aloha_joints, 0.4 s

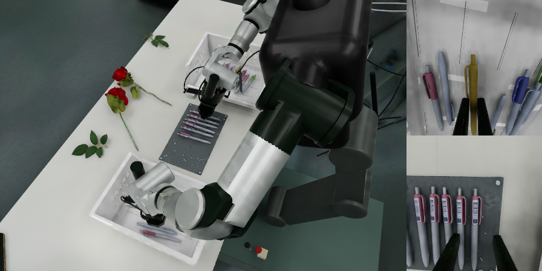R joints -54 -38 76 -91 -30 65 -8, 289 -110 33, 20 -1 -98, -2 -100 0, 46. L joints -33 58 -45 -79 58 57 56, 281 355 33, -1 0 -100, 13 -99 0, 10. Camera 38 609 1007, 19 -52 -84, -94 -35 0
[-0.575, 1.006, -0.785, -1.387, 1.006, 0.995, 0.969, 0.11, -0.948, -0.656, 1.329, -1.588, -0.517, 1.126, -0.142, 0.53]

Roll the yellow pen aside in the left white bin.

[-0.573, 1.010, -0.783, -1.389, 1.007, 0.995, 0.969, 0.00, -0.950, -0.657, 1.327, -1.586, -0.519, 1.126, -0.144, 0.54]
